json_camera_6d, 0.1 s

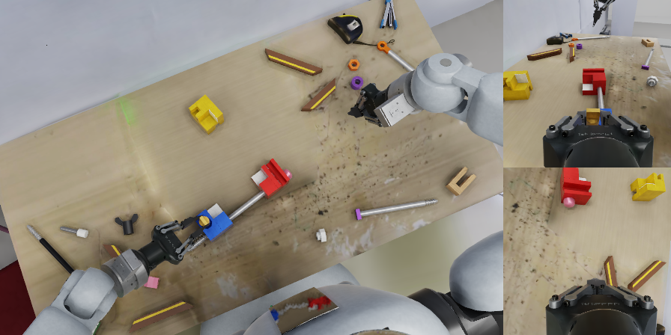R 225 -124 1155, -36 6 93, -53 -84 -15, 0. L -110 122 1140, 67 -42 61, 62 77 -16, 22. Camera 1239, 0 -22 -98
{"right": {"position": [0.225, -0.124, 1.155], "rotation": [-0.768, 0.546, -0.333, -0.529, -0.835, -0.149], "gripper": 0.000}, "left": {"position": [-0.110, 0.122, 1.140], "rotation": [0.404, -0.486, -0.775, 0.620, 0.768, -0.159], "gripper": 0.022}}

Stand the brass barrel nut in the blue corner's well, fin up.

{"right": {"position": [0.225, -0.124, 1.155], "rotation": [-0.767, 0.547, -0.334, -0.530, -0.835, -0.148], "gripper": 0.000}, "left": {"position": [-0.108, 0.123, 1.141], "rotation": [0.400, -0.489, -0.775, 0.620, 0.767, -0.164], "gripper": 0.000}}
